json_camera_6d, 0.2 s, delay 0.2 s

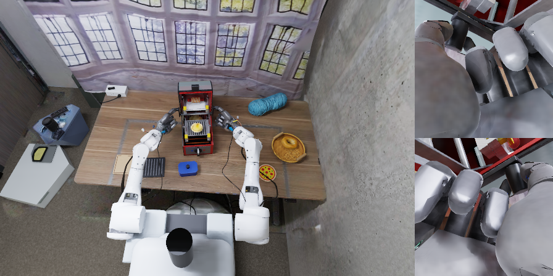R 52 -178 1414, -77 -63 6, 5 -15 -99, 15, tips -41 -152 233, -40 -176 234, -15 -137 142, 7 -135 145, 23 -142 130. L -185 -164 1401, 69 -71 15, -5 16 99, 15, tips -34 151 228, -34 177 229, -12 139 145, 10 140 147, 28 145 133. Camera 1350, 2 -52 -86
{"right": {"position": [0.052, -0.178, 1.414], "rotation": [-0.632, 0.761, -0.149, 0.052, -0.150, -0.987], "gripper": 0.015, "thumb": [-0.041, -0.152, 0.233], "index": [-0.040, -0.176, 0.234], "middle": [-0.015, -0.137, 0.142], "ring": [0.007, -0.135, 0.145], "little": [0.023, -0.142, 0.130]}, "left": {"position": [-0.185, -0.164, 1.401], "rotation": [0.725, 0.685, -0.074, -0.048, 0.157, 0.986], "gripper": 0.015, "thumb": [-0.034, 0.151, 0.228], "index": [-0.034, 0.177, 0.229], "middle": [-0.012, 0.139, 0.145], "ring": [0.010, 0.140, 0.147], "little": [0.028, 0.145, 0.133]}}

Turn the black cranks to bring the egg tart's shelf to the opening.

{"right": {"position": [0.050, -0.192, 1.428], "rotation": [-0.633, 0.759, -0.150, 0.051, -0.152, -0.987], "gripper": 0.004, "thumb": [-0.041, -0.152, 0.233], "index": [-0.040, -0.176, 0.234], "middle": [-0.015, -0.137, 0.142], "ring": [0.007, -0.135, 0.145], "little": [0.023, -0.142, 0.130]}, "left": {"position": [-0.187, -0.178, 1.414], "rotation": [0.724, 0.685, -0.077, -0.050, 0.164, 0.985], "gripper": 0.000, "thumb": [-0.034, 0.151, 0.228], "index": [-0.034, 0.177, 0.229], "middle": [-0.012, 0.139, 0.145], "ring": [0.010, 0.140, 0.147], "little": [0.028, 0.145, 0.133]}}
